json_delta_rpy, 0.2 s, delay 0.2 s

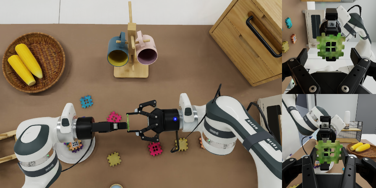R 491 38 245, -4 100 1, 100 4 -1, 54. L 480 46 241, 4 -100 -1, 1 -1 100, 87. Camera 487 4 911, 15 -1 -99, -2 -100 1

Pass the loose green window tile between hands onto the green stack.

{"right": {"position": {"x": -0.1, "y": -1.1, "z": -0.2}, "rotation": {"roll": -0.4, "pitch": 0.0, "yaw": 0.0}, "grip": 0.48}, "left": {"position": {"x": 0.1, "y": 1.5, "z": 0.0}, "rotation": {"roll": 0.3, "pitch": 0.1, "yaw": 0.1}, "grip": 1.00}}
